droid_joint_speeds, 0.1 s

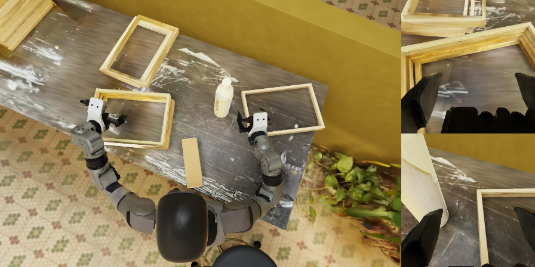R joints -28 -43 -19 -21 62 65 -14, 373 -222 114, 93 13 -34, 13 -99 -1, 80. L joints -58 60 7 11 6 76 -75, 365 278 146, 72 -31 -62, -37 -93 3, 81. Camera 30 -41 917, 31 1 -95, 0 -100 -1

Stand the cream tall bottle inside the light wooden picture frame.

[0.08, -0.10, 0.22, 0.13, -0.25, -0.59, 1.04, 0.00, 0.00, 0.00, 0.00, 0.00, 0.00, 0.00, 0.00, 0.00]
